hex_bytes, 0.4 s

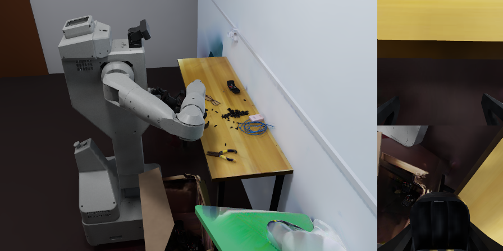R 40 1006 1477, -3 99 -11, 80 9 59, 53. L -30 1145 1858, 77 62 12, 16 0 -99, 89. Camera 1090, 0 56 83, 100 0 0

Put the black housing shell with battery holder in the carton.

69151C9267C1864979DB9800800800800800800032
